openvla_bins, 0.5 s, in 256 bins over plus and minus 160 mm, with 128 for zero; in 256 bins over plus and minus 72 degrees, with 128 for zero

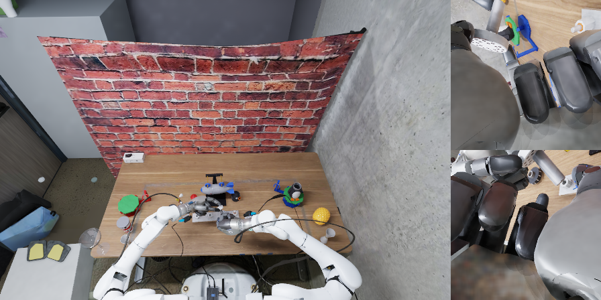R -7 340 1162, -34 -44 83, 91 -36 19, 36, tips -67 -141 229, -64 -188 230, -30 -140 134, -6 -137 140, 10 -146 127. L -35 302 1170, 91 41 -10, 16 -12 98, 36, tips -60 148 219, -61 197 220, -28 153 120, -7 157 116, 12 162 110. Camera 1339, -1 -65 -76

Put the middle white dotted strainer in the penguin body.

124 123 137 128 128 128 93 128 128 128 128 128 128 128 128 128 128 128 128 128 128 128 128 128 128 128 128 128 0 128 128 128 128 128 128 128 128 128 128 128 128 128 128 128
